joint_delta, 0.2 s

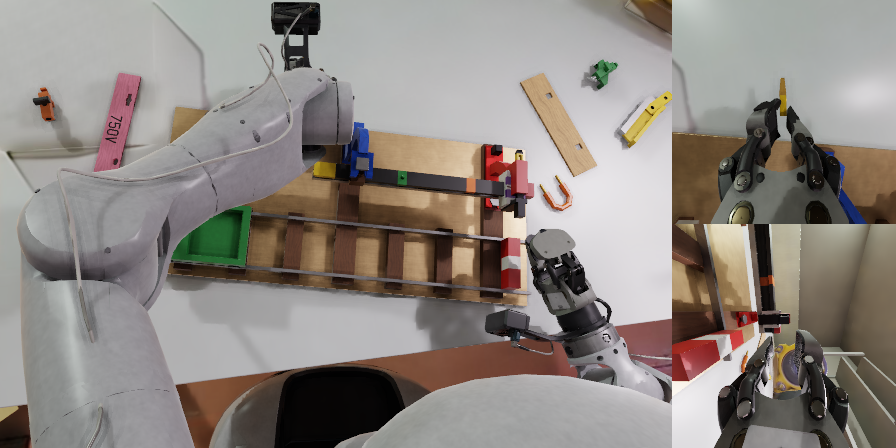R joints -111 -35 55 -105 -155 40 21, 314 -214 118, 92 38 -2, 3 -3 100, 29. L joints 19 -70 4 -64 -12 40 -13, 593 120 58, 62 -5 -78, 2 -100 8, 7. Camera 155 195 868, 23 -14 -96, -3 -99 14

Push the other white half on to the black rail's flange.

R483529512486515513503501 L488515494465490514490493
